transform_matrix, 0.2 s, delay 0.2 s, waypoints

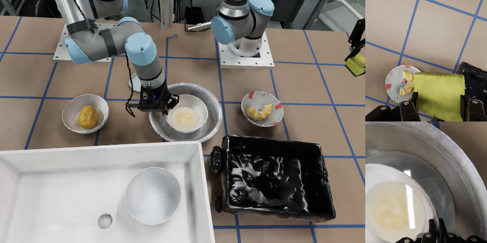R 403 3 61, 1 21 -98, -8 -97 -21, 8. L 436 507 366, 0 0 -100, 94 35 0, 48. Camera 870 18 798, -50 6 -86, 1 100 6
right matrix: 0.997 -0.082 0.012 0.403 -0.083 -0.974 0.209 0.003 -0.005 -0.209 -0.978 0.061; gripper: 0.008
left matrix: -0.346 0.938 -0.003 0.436 0.938 0.346 0.004 0.507 0.005 -0.001 -1.000 0.366; gripper: 0.048

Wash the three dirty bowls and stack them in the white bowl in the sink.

right matrix: 0.997 -0.080 0.015 0.404 -0.082 -0.974 0.214 0.003 -0.002 -0.214 -0.977 0.098; gripper: 0.000
left matrix: -0.336 0.942 -0.003 0.436 0.942 0.336 0.001 0.507 0.002 -0.002 -1.000 0.367; gripper: 0.007
